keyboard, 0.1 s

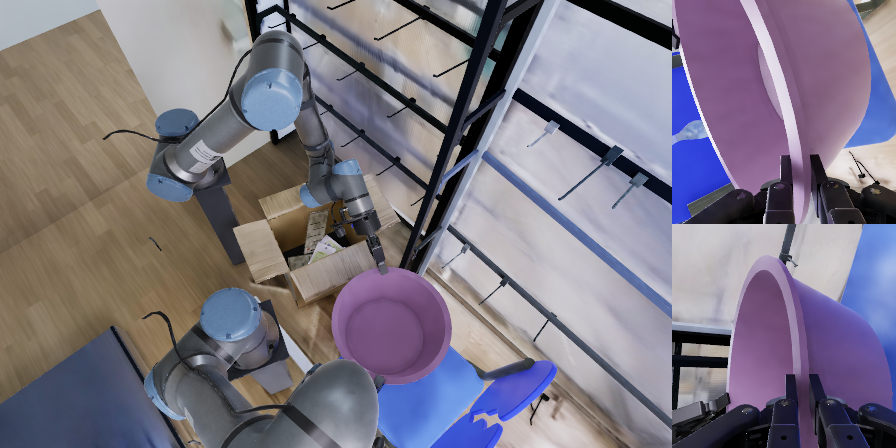R 105 1029 150, 57 37 74, -6 91 -41, 10. L 133 1032 451, 34 54 -77, -3 83 56, 14. Camera 1639, 0 86 50, 100 0 0

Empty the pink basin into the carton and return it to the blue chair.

R> d1 s4 e1 x10 L> d4 f1 s4 x13
